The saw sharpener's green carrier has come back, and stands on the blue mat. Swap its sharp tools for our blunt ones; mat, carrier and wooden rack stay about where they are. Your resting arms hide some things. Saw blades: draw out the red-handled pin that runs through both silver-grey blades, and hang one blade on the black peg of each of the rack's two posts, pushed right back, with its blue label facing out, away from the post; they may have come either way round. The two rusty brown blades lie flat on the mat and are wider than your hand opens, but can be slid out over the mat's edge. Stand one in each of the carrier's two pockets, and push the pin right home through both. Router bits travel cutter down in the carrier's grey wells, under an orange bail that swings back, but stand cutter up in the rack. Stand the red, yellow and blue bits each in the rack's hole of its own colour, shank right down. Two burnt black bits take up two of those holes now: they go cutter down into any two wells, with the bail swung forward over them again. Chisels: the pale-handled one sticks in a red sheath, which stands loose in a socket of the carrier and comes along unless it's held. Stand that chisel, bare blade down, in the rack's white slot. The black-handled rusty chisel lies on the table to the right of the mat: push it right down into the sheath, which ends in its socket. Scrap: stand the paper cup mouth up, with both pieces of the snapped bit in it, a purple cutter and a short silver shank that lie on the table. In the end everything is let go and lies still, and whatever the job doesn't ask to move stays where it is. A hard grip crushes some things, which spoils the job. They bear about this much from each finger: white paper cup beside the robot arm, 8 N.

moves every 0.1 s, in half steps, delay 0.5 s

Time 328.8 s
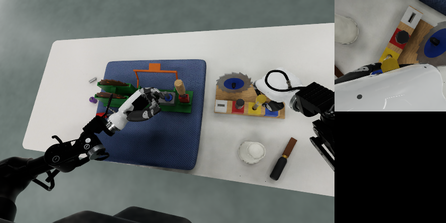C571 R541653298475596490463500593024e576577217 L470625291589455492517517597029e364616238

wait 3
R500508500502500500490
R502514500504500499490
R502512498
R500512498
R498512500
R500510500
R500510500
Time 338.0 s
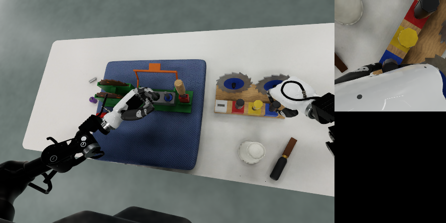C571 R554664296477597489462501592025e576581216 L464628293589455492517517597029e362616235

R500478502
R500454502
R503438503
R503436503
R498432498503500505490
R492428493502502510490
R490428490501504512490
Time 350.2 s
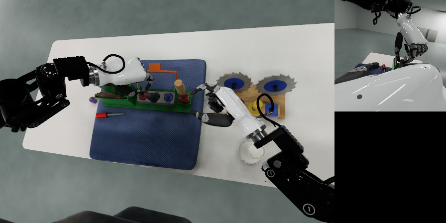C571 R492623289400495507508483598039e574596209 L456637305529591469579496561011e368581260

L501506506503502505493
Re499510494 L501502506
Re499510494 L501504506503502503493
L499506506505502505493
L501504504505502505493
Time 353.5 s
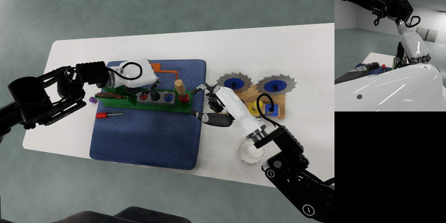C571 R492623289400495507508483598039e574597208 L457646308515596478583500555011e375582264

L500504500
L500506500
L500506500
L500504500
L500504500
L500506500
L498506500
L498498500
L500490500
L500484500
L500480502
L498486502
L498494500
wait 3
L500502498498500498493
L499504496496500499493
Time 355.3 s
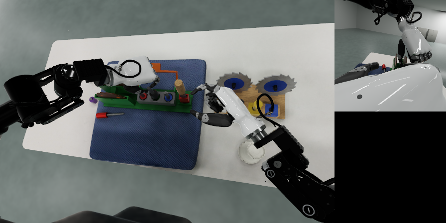C571 R492623289400495507508483598039e574597208 L457643308514596478583500555011e375581264

L498504498
L500506498
L500508498
L500510500
L500510500
L500510500
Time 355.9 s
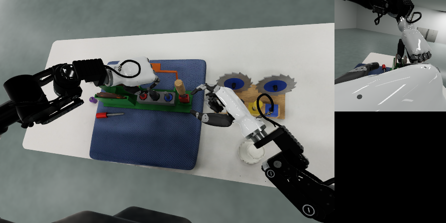C571 R492623289400495507508483598039e574597208 L457643308515596476583501555011e374581263

L500510500
L500510502
L500510502
L500508500
L500504498
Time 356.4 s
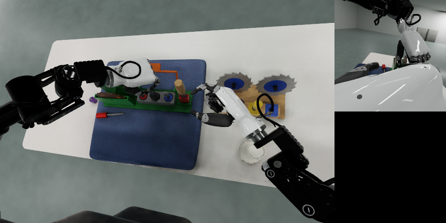C571 R492623289400495507508483598039e574597208 L457645307515596476583501555011e374581263

hold
hold
hold
L500508500
L500512500
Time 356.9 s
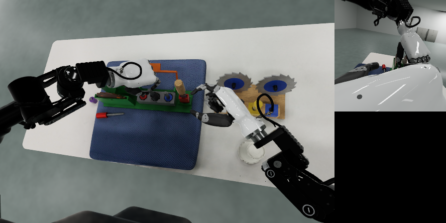C571 R492623289400495507508483598040e574597208 L457646307515596476583501555011e375582263

L500512500
L500510500
L500510500
L500510500
L500508500
L500508498
L500508498
L500506500
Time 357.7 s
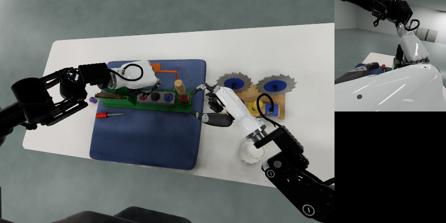C571 R492623289400495507508483598040e574597208 L457649307515596476583501555011e375583263

L500508500
L500508500
L500508498
L500508498
L500510500
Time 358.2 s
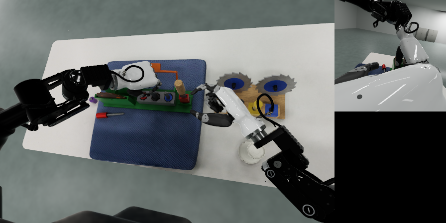C571 R492623289400495507508483598040e574597208 L457650307515596476583501555011e375584263

L500508500
hold
hold
hold
hold
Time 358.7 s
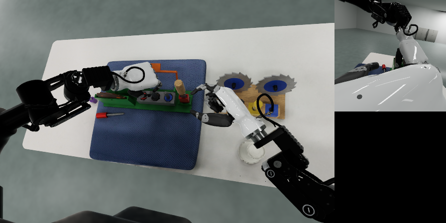C571 R492623289400495507508483598040e574597208 L457652308515596476583501555011e375585263

L500500498498500500527
L500500498498500500527
L500498500500500500516
L500498502500500500505
L500494502
L498492502
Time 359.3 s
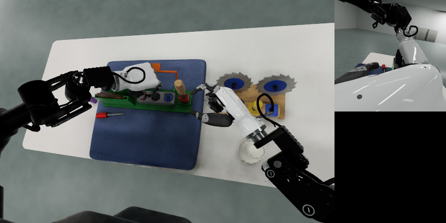C571 R492623289400495507508483598040e574597208 L457653307515596476583501555012e376585263

L499486504
L497480507
L496476509
L494476510
L494476510
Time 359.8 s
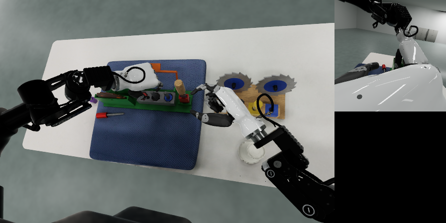C571 R492623289400495507508483598040e574597208 L457653307515596475583502555028e376585264

L493476508
L504478507502494500500
L513478505502490500500
L520486500502492500500
L522492497502494500500
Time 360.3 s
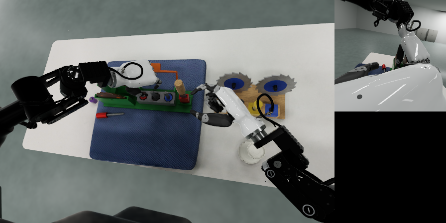C571 R492623289400495507508483598040e574597208 L456648308514596475584502555028e375583264

L520496496500494500500
L518498496
L518500496500496502500
L516502499
L516502497500498500500
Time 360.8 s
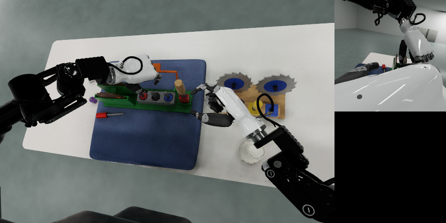C571 R492623289400495507508483598040e574597208 L458644310516596477580501560029e376582264

L514502497
L512502497500496500500
L510502498
L509504496
L509504496500498500500
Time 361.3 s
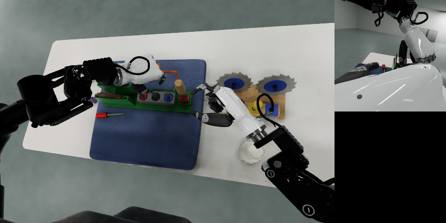C571 R492623289400495507508483598040e574597208 L462644310516596478577501563029e379583265

L508504498
L505502497
L505502497500498500500
L506504499
L507506496500498500500
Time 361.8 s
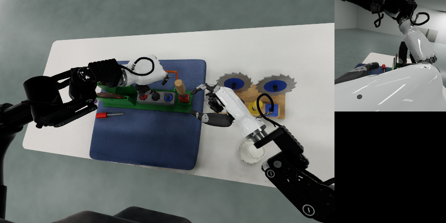C571 R492623289400495507508483598040e574597208 L464644309517596479576501565029e381584266

L507506496
L507506496500496498500
L507506496
L507506496
L505502497
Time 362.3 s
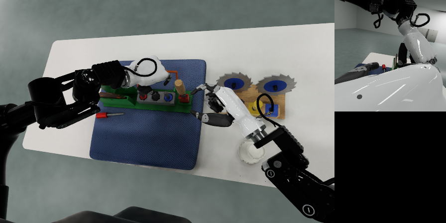C571 R492623289400495507508483598040e574597208 L466645309517596480575501567029e383585266

hold
hold
hold
hold
L502506500
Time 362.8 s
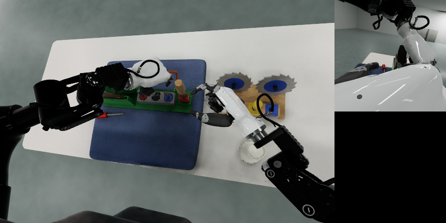C571 R492623289400495507508483598040e574597208 L467647309518596480573501568029e383586266

L504512499
L502514498500498502500
L502512498
L502510498
L502510498
L502510500498500500500
L502510498
L502508498
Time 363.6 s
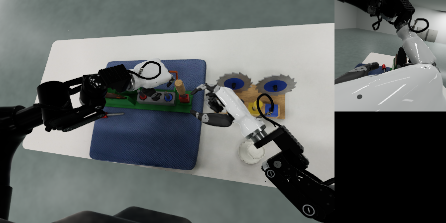C571 R492623289400495507508483598040e574597208 L468648309518596481572501569029e384587266

L502508498
L500508500
L500508500
L500508498
L502510498
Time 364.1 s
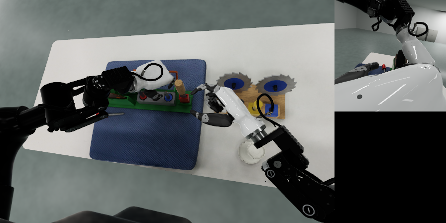C571 R492623289400495507508483598040e574597208 L468651308518596480572501569029e385588266

L502510498
L500508498
L500508500
L500506500500500500469
L500502500500500500469
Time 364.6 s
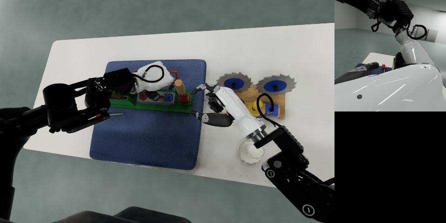C571 R492623289400495507508483598040e574597208 L469652308518596480573501569029e385589266

L498502500500500500494
L498500500500500500494
L498500500500500500494
hold
R502504502493498506500 L498490500
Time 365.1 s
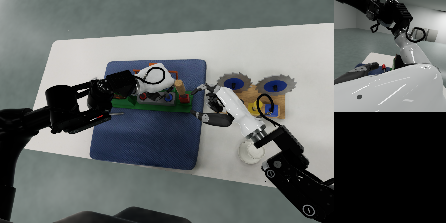C571 R492623289400495507508483598040e574597208 L469654307518596479573501569011e386590266

R506508501484496510500 L500480500
R511510502482498512500 L502472502
R513510501484498512500 L500470502
R512512499486498509500 L500470502
R512512499488498509500 L501470504
R513512501490498508500 L501470504
R513512501489498506500 L500470502
R512512499489498506500 L496470501500500498494
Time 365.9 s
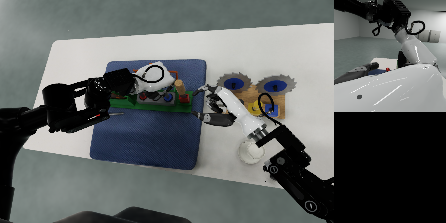C571 R493624289401489506506495600040e574598208 L469651307518596479573502569011e385589266

R512512499489500506500 L494470501499500494494
R512514499489500506500 L492470502498502492494
R510516500489498506500e494514493 L492470500498502492494
R512516499490498508500e494516493 L492470502498500492494
R512514499488500509500 L492470502496500493494
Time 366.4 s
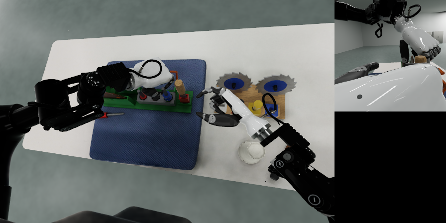C571 R495628288402482505504506600040e574598208 L469644307518596479573502569011e384586267

R513512501487500507500 L492470500496500493494
R511514502489498506500 L492470500498500492494
R510514500488498509500 L492470500498502492494
R508512500488498509500 L492470500498502492494
R508514500486498509500 L492468502498500490494
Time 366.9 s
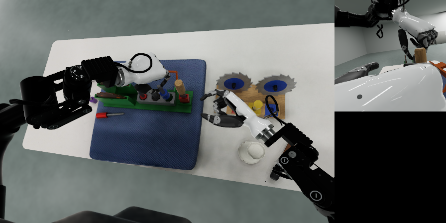C571 R498631288403476505501517599040e573600207 L467637306524594476573499568011e380583266

R508516500484496510500 L494470499496500491494
R506514501482496512500e492516500 L492470500498500492494
R505510503482498512500e492516500 L492470500498500492494
R498506502482498512500 L491470498498500490494
R495504503482498512500 L493472497498500490494
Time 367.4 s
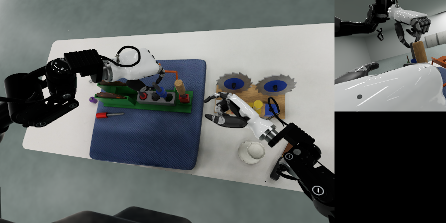C571 R501634287405469507498528596040e572601207 L465630306530592473574496567011e376581264

R495500503489498506500 L493472497496502491494
L493472497496502491494
L492470502498500490494
L492470500498500490494
L491472498497500488494
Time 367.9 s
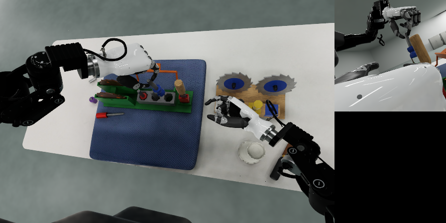C571 R501637287409461510491543590040e571604208 L464623305537588470574492567011e372579262

L493472497497500488494
L493474495496500489494
L493472495497500488494
L493472495497500488494
L493472495497500488494
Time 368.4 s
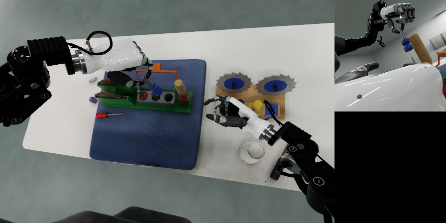C571 R501637288409459510490546588040e570604209 L462616304544583467574487566011e368578260

L492474493497498486494
L494474493497498486494
L494476493497500486494
L494474491497500484494
L496476489496500480494
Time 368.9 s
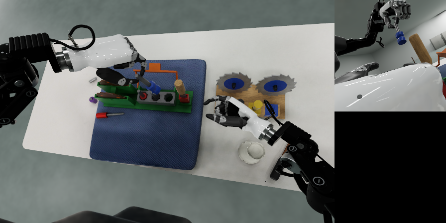C571 R501637288409459510490546588040e570604209 L461609303552577464572482567011e365578258

L496476489496498480494
L499482486497498476494
L503484483496496472494
L506500478496496472494
L508512480498496472494
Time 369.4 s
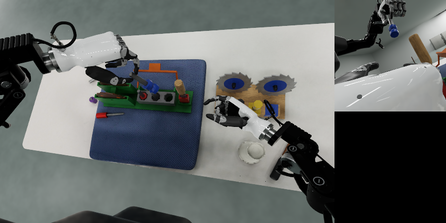C571 R501637288409459510490546588040e570604209 L460602301563568462569474568011e360579255

L512520479497496478494
L513524483496496482494
L514524487499498486494
L515526486499498488494
L517524486497498488494
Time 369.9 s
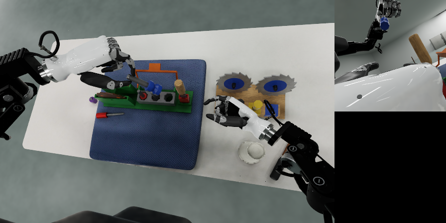C571 R501637288409459510490546588040e570604209 L461597297578550463559459570011e356584250

L518524488498498490494
L516524490500498490494
L516522490500500492494
L516524490498500492494
L517522494498498492494
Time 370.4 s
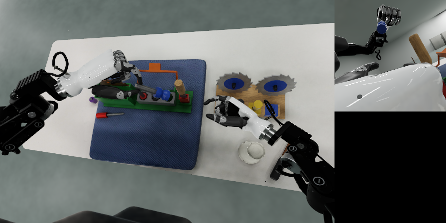C571 R501637288409459510490546588040e570604209 L464602294586538466550452572011e355591246

L517524494499498494494
L515522495501498494494
L516522497501498494494
L517524494499498494494
L519524494499500494493
